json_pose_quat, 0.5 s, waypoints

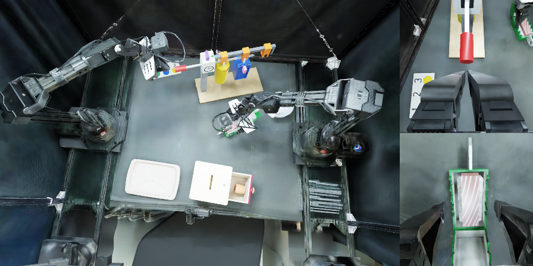R 55 -111 49, -13 21 -97, 86 52 0, 64. L 197 176 258, 18 -62 -76, -96 -28 0, 0. Camera -275 21 1054, 27 2 -96, 7 -100 0
{"right": {"position": [0.055, -0.111, 0.049], "rotation": [0.110, -0.488, -0.864, -0.060], "gripper": 0.064}, "left": {"position": [0.197, 0.176, 0.258], "rotation": [0.206, 0.751, -0.564, 0.274], "gripper": 0.000}}

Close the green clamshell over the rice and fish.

{"right": {"position": [0.056, -0.114, 0.089], "rotation": [0.116, -0.487, -0.864, -0.058], "gripper": 0.065}, "left": {"rotation": [0.206, 0.752, -0.564, 0.273]}}
